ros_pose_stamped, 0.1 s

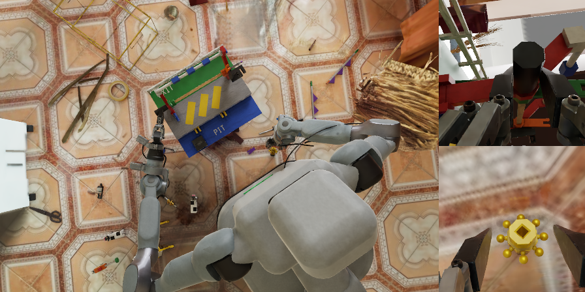R 120 -180 30, -20 16 -96, -62 -79 0, 57. L 509 168 417, 74 -67 11, -14 0 99, 22. Camera 223 91 1533, 4 -3 -100, -56 -83 0
right_pose: {position: {x: 0.1203, y: -0.1803, z: 0.0304}, orientation: {x: -0.937, y: 0.324, z: 0.125, w: 0.045}}
right_gripper: {position: 0.0566}
left_pose: {position: {x: 0.5085, y: 0.1684, z: 0.4174}, orientation: {x: 0.623, y: 0.243, z: 0.334, w: 0.664}}
left_gripper: {position: 0.0218}

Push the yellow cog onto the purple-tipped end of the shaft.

right_pose: {position: {x: 0.1201, y: -0.1789, z: 0.0304}, orientation: {x: -0.936, y: 0.324, z: 0.128, w: 0.046}}
right_gripper: {position: 0.0149}
left_pose: {position: {x: 0.5086, y: 0.1684, z: 0.4174}, orientation: {x: 0.622, y: 0.243, z: 0.334, w: 0.665}}
left_gripper: {position: 0.0000}
